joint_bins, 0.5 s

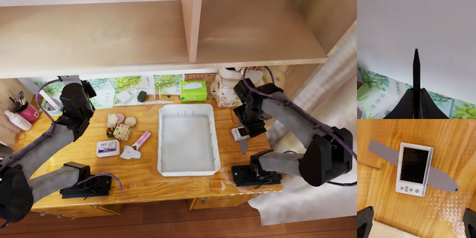R joints 18 66 49 -71 10 89, 174 -324 128, 9 -16 -98, -95 -32 -3, 86. L joints -17 59 29 21 -38 -7, 345 353 268, 92 36 -12, 37 -93 3, 6. Camera -202 -12 858, 50 -3 -86, -6 -100 0

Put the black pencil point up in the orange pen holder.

123 153 106 164 127 138 241 168 132 118 174 143 143 3
